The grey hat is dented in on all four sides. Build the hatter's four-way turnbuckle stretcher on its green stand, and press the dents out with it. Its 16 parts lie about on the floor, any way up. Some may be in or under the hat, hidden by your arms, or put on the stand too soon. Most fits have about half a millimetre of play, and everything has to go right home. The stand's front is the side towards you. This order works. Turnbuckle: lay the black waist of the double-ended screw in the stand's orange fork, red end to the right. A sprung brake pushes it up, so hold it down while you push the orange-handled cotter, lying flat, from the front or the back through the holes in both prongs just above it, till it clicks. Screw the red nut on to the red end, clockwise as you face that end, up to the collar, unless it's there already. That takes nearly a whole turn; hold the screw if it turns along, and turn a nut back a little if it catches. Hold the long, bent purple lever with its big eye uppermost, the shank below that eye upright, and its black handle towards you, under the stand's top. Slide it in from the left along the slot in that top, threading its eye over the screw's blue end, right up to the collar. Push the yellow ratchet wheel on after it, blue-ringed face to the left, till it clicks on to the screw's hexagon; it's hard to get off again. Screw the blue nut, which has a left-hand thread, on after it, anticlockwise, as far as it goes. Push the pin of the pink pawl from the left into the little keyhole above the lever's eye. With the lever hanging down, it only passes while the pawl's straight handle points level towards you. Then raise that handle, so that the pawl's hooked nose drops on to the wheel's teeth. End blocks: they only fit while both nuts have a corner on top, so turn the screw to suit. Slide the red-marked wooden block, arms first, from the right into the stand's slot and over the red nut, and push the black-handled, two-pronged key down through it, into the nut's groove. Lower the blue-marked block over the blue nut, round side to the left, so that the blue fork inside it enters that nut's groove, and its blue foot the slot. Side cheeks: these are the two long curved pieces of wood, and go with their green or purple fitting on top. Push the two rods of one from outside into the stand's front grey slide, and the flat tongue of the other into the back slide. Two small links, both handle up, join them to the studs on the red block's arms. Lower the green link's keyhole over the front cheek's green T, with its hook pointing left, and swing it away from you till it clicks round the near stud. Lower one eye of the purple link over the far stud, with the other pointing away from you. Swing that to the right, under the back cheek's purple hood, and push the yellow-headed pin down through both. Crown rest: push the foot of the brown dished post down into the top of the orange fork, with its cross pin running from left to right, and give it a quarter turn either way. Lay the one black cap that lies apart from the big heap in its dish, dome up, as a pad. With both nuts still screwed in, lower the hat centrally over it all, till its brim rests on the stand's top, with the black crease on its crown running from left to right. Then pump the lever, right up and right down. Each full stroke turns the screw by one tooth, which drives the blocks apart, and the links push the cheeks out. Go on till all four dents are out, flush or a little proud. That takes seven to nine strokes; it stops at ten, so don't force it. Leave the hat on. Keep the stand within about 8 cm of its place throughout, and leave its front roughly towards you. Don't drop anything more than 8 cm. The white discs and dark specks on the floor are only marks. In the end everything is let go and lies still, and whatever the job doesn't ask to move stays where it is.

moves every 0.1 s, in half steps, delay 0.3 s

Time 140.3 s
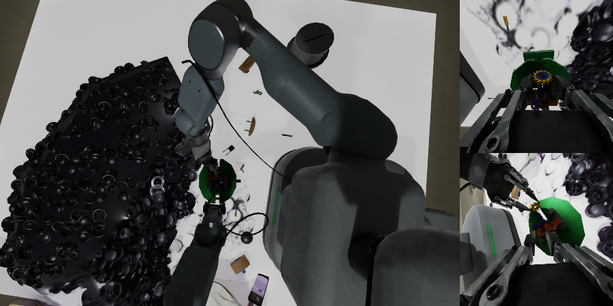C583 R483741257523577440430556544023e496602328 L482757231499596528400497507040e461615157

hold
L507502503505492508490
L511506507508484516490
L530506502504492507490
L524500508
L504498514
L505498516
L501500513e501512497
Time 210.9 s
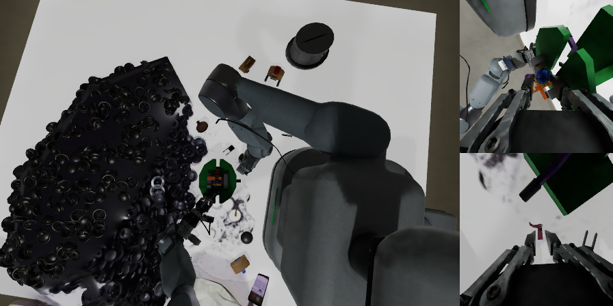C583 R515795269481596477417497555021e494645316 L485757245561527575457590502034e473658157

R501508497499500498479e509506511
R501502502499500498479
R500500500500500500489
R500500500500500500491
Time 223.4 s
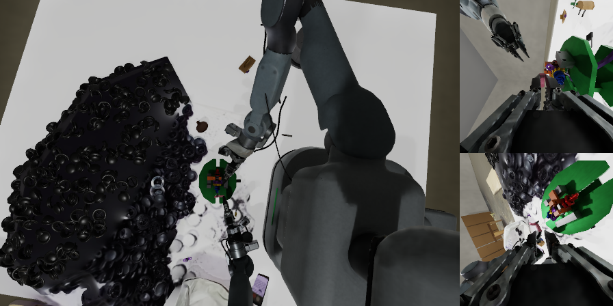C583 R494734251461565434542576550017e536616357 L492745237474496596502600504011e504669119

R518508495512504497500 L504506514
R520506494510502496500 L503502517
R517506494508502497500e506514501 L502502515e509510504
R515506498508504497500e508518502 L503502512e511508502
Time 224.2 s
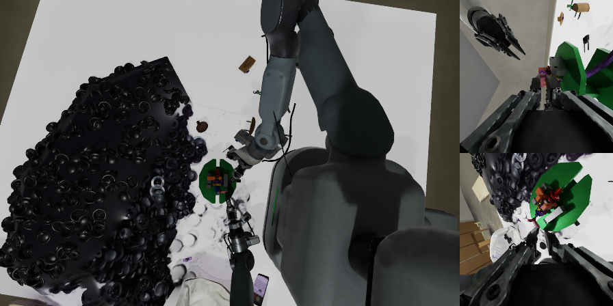C583 R501738251459575449547566558017e535620357 L494750241475496597499600504011e506674123

hold
hold
L504502507
L506500513497500502490
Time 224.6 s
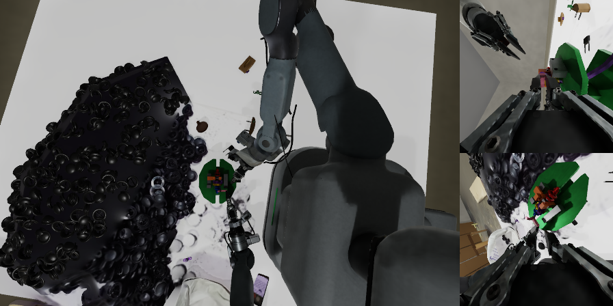C583 R502738251459577450548564560017e534621357 L494750242475496597499600504011e506674124

L505500511
L505496511
L503500512
L503498512
L502498506
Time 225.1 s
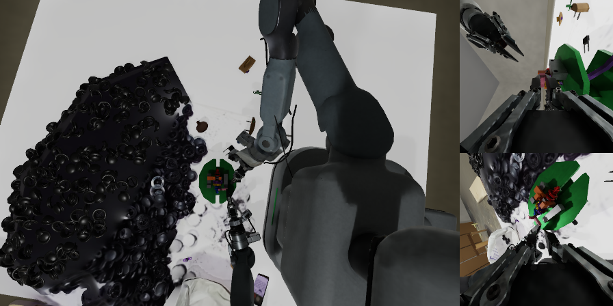C583 R502738250459577450548564560017e534621357 L495750243475497597498600503011e505674124

hold
hold
hold
L498498504
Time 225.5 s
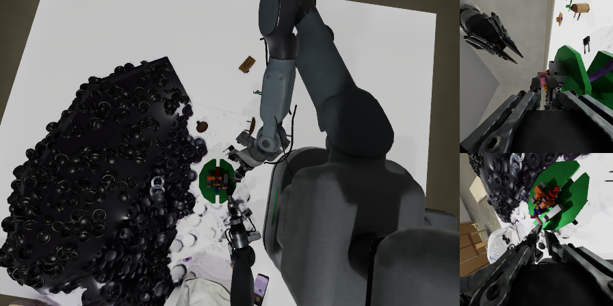C583 R502738250459577450548564560017e534621357 L495750245475497597499600503011e505675125

L498498504500498500490
L499498506
L501498509
L501500509
L501500509
L500500504
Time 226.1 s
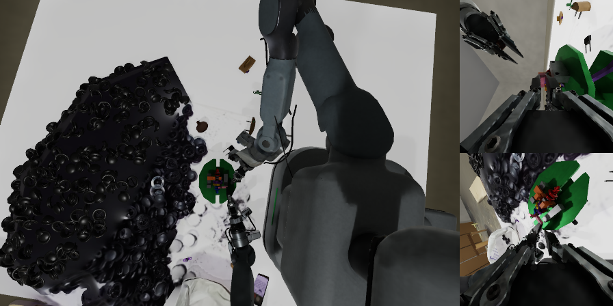C583 R502738250459577450548564560017e534621357 L495750246474497597498600503011e505675125

hold
hold
hold
L498498504497500499490
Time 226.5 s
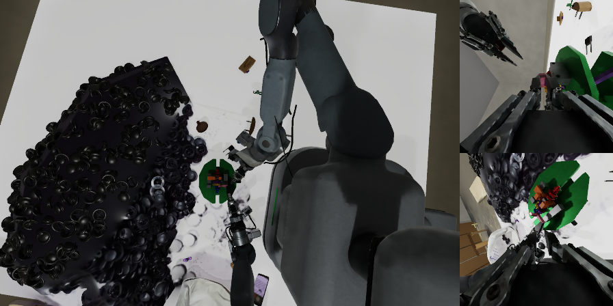C583 R502738250459577450548564560017e534621357 L495750247474497597498600503011e505675126

L498498508496498500490
L499496510
L502498511
L502500506
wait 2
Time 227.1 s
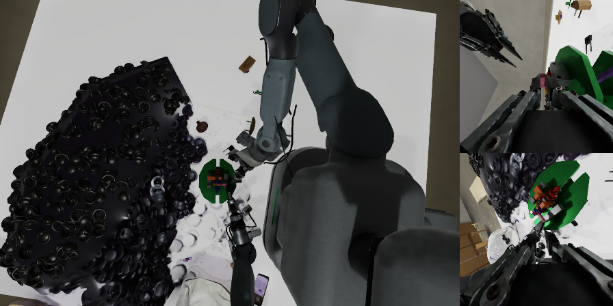C583 R502738250459577450548564560017e534621357 L495749249473499596498600501011e505675125

hold
L498496501498500489490
L499494503499500479490
L499492503498500475490
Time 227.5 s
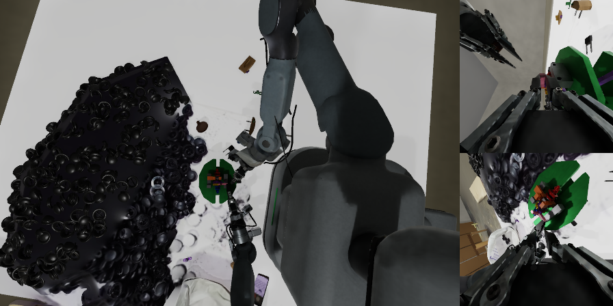C583 R502738250459577450548564560017e534621357 L495749249474499596498600501011e505675126

L501494502497498476490
L501494502498500478490
L501494502499500477490
L498492501499500477490
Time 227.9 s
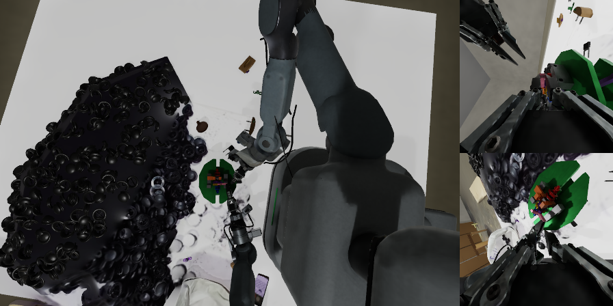C583 R502738250459577450548564560017e534621357 L495748249473504596512599500011e504673123

L498492501501500476490
L497492502502500477490
L497494502501500478490
L497494502499500477490
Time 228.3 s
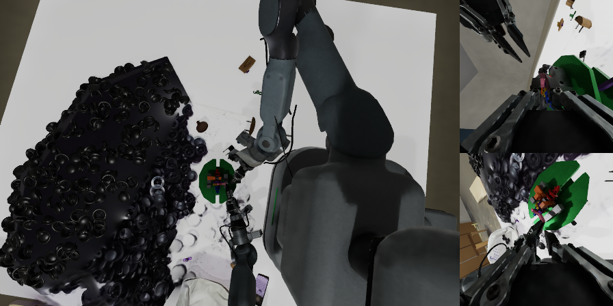C583 R502738250459577450548564560017e534621357 L495748249474509596530596499011e503670121

L497492502499500477490
L496492500501500478490e506490484
L496494500502500477490e508492486
L496494500501500476490
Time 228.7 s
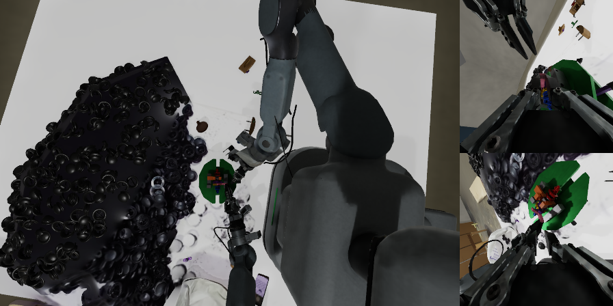C583 R502738250459577450548564560017e534621357 L494747249475513596546589500011e503668119

L497494502499500477490
L496494500501500478490
L496494500501500478490
L496494500501500478490
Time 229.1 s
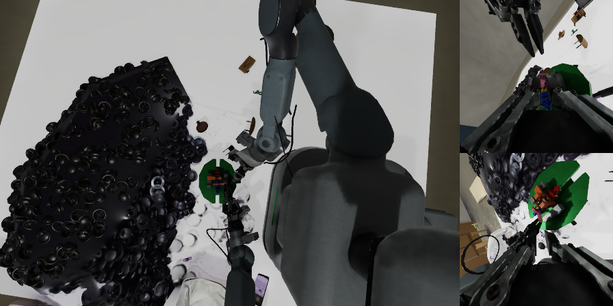C583 R502738250459577450548564560017e534621357 L494746249478516596561579501011e503666116

L494494502501500478490
L494494502501502478490
L494496502501502478490
L494496502499500477490
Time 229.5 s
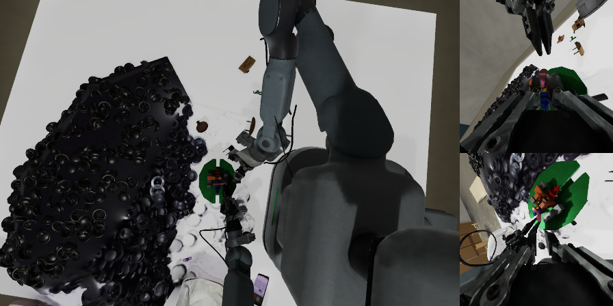C583 R502738250459577450548564560017e534621357 L493745249480519596573568501011e502663115

L494496502499500477490e505494492
L494496502501500478490e505496492
L493496500502500477490
L493496500501500478490
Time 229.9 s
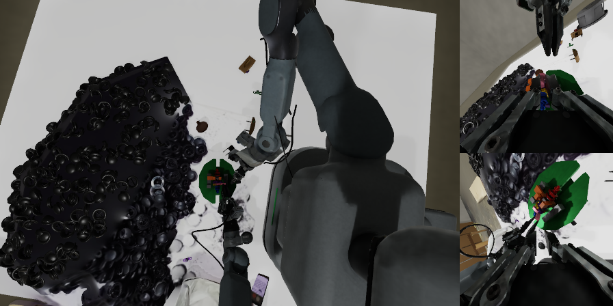C583 R502738250459577450548564560017e534621357 L492744249484522596584554501011e501661114

L493498500501500478490
L493498500501500478490
L493498500501500478490
L493498500501500478490
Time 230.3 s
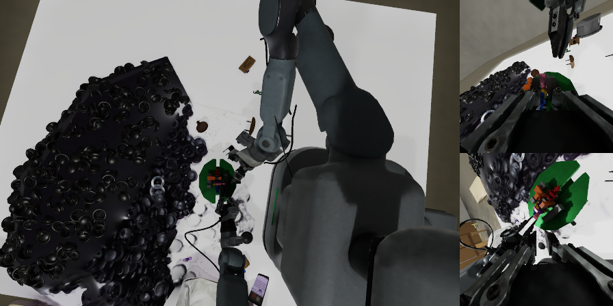C583 R502738250459577450548564560017e534621357 L491744249488524596592538502011e501660113

L494498499501500478490
L493498500501500478490e505500497
L493500500501500478490e507502496
L493500500501500478490
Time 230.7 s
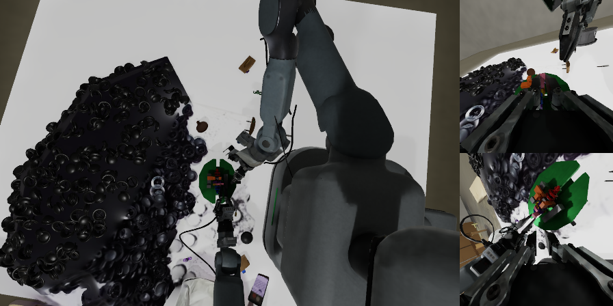C583 R502738250459577450548564560017e534621357 L490743249492525596598522503011e500659113

L493500500501500478490
L496500500501502487490
hold
hold
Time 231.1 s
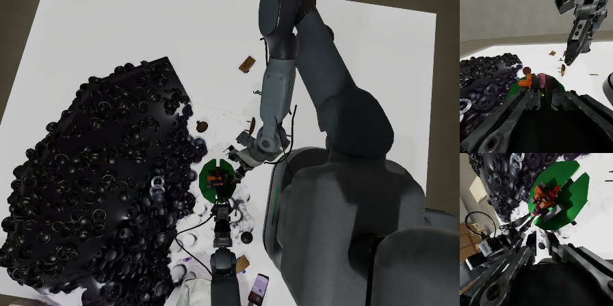C583 R502738250459577450548564560017e534621357 L489743249496526597600505503011e500659113

hold
L500500500500500500514
L500500500500500500508
L500500500500500500505
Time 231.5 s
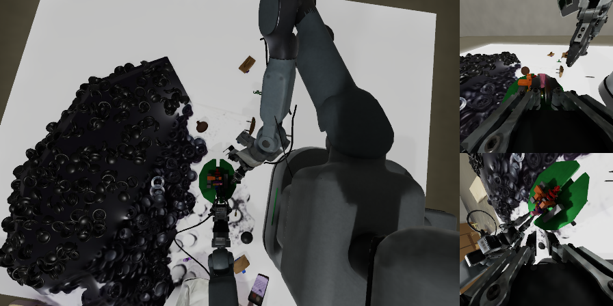C583 R502738250459577450548564560017e534621357 L489743249498525597600501502011e499658114

hold
hold
hold
hold
